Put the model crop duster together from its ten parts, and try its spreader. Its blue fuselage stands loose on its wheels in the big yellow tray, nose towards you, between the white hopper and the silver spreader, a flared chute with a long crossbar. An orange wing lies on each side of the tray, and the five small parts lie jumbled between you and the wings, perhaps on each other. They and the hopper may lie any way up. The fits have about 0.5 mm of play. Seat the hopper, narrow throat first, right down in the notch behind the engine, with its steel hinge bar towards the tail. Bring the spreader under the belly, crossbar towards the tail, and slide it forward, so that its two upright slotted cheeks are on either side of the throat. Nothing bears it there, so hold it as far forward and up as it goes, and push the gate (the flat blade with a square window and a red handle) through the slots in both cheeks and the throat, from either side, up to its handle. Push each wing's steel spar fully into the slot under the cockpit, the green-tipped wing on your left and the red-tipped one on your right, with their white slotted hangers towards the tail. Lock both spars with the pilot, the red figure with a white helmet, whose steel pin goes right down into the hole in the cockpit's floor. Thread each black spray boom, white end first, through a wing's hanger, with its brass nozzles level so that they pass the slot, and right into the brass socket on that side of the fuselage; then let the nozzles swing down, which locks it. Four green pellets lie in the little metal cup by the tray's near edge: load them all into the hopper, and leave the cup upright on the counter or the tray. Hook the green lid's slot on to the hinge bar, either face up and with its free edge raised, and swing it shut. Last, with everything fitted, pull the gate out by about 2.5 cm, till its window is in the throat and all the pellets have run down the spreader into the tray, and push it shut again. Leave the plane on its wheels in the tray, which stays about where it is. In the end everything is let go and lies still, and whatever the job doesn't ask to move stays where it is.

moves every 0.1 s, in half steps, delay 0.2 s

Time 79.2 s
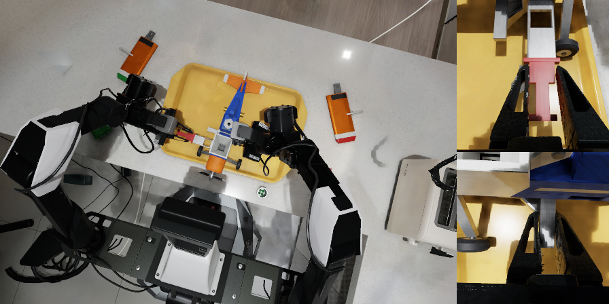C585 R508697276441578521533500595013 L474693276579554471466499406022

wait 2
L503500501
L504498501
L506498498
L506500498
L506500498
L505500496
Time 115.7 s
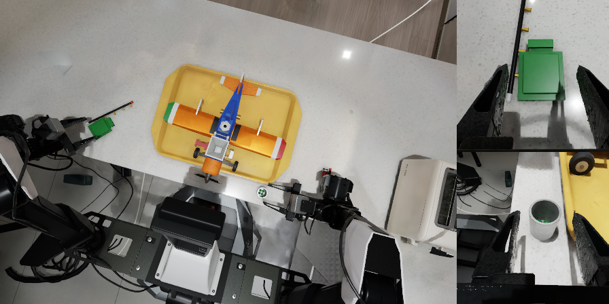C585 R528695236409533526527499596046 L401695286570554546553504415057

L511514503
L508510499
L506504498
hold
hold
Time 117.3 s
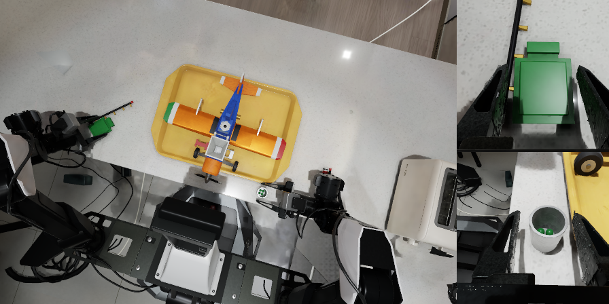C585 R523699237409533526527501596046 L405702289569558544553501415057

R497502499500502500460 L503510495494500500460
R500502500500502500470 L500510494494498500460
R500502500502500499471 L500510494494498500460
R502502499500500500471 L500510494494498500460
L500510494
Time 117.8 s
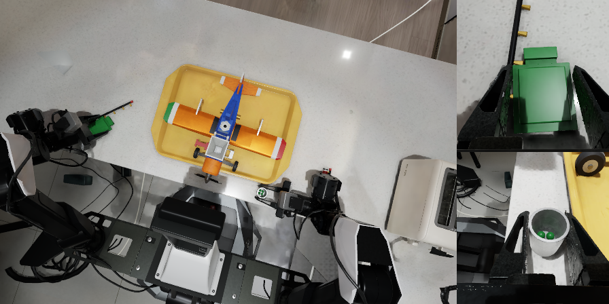C585 R522700237409533526528501596030 L406703290569557543552501415050

L500508494
L500508494
L500510494
L498510494
L498508494
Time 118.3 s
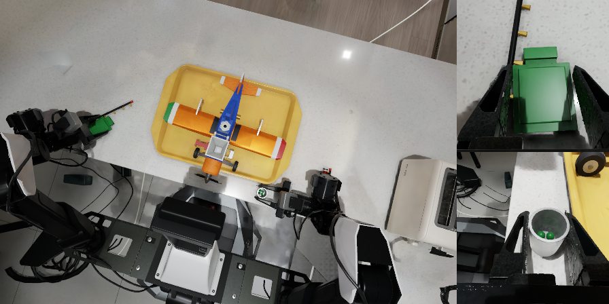C585 R522700237409533526528501596030 L406703290569558543552501415050

L498508494
L500508494
L500508494
L498508494
L498508494
L500508494
L498508494
L498508494
L498508494496498499514
L500508494
L498508494
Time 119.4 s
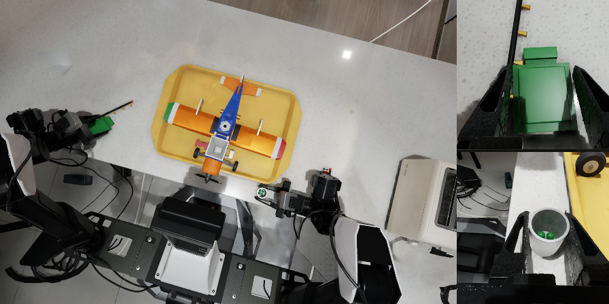C585 R522700237409533526528501596030 L406703290569558543552501415051

L495510497496498501492
L495510497496498501490
L497508497496496501494
L498508494
L498508494
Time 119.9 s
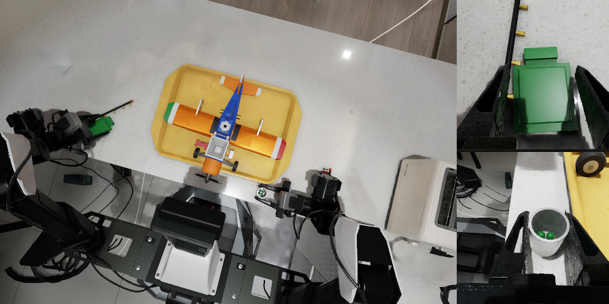C585 R522700237409533526528501596030 L406703290570557543552501415054

L498508494
R515474500 L498514494
R529448497 L498518494
R508416512496504501490 L498518494494498500500
R480394529495506504490 L498518492491498499500
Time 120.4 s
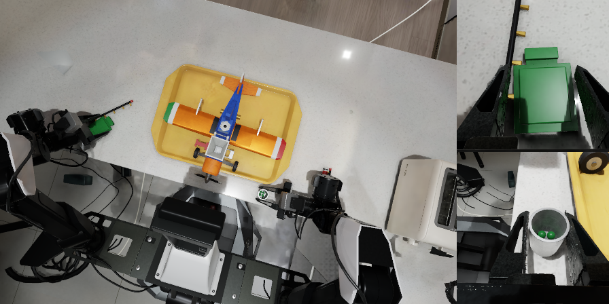C585 R525698235409535524527505596030 L406703290569557544552503415054

R457388535495504506490 L499518492491498499500
R447390538492504507490 L499516492491498499500
R436400541490504507490 L498516492492496501500
R428408544485506511490 L499518492491496499500
R422422544479506513490 L499518492491498499500
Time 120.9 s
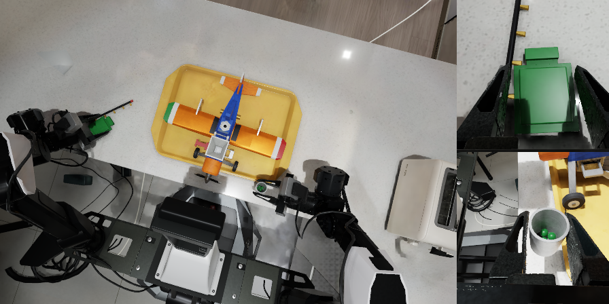C585 R517678244411537526536525590030 L406703290570557544552503414054

R420432546476506512490 L498516492492498501500
R415444548473506513490 L498516492491496499500
R411456549469506514490 L498516492491496499500
R413492549471504514490 L499518492492496501500
R416524548473504513490 L498518492492496501500
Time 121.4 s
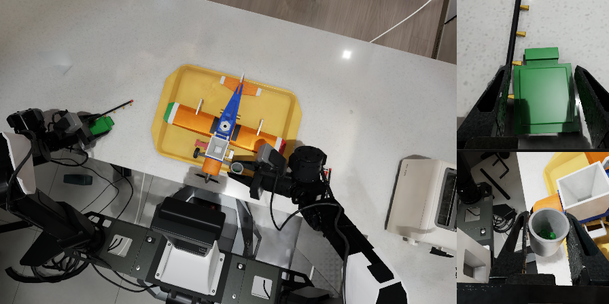C585 R497665257410536525542555572030 L406703290570557544552503414054

R446526528483502507490 L498516492492498501460
R473512507495498504490 L497516490490498501460
R492488501 L499516490489496499460
R496478499506498505490 L499516490491496499460
R496480499506498505490 L499516490491496499460
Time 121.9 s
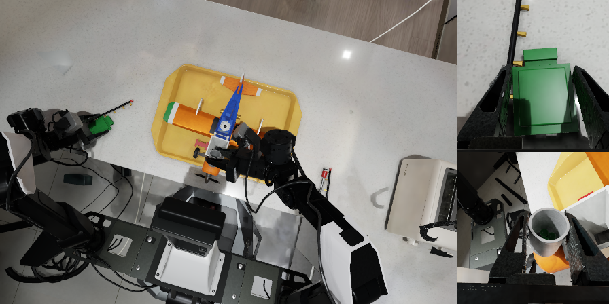C585 R489671262410537522542565564030 L406703290570557544551503414051

R496480499506498505490 L499518490491496499490
R496484499 L499518490491496499490
R497488499 L499518490491496499490
R499494498 L499516490489496499490
L499516490489498499490
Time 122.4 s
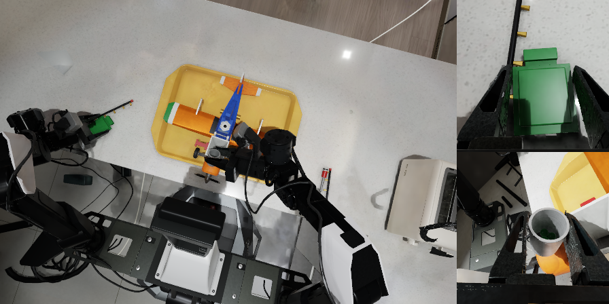C585 R488669262409535523541564565030 L406703290570557544552503414051

L499516490492498501490
L499516490491496499490
L499516490491496499490
L499518490491496499490
L499516490491496499490
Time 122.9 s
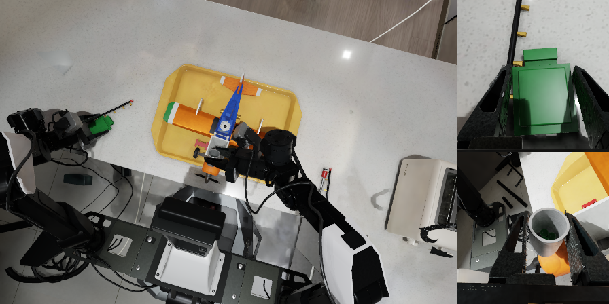C585 R488668262409535523541564566030 L406703290570557544551503414051

L499516490489496499490
L499516490490496501490
L499516490490498501490
R503502501483500505490 L499516490491498499490
R503506501466500511490 L499516490491496499490
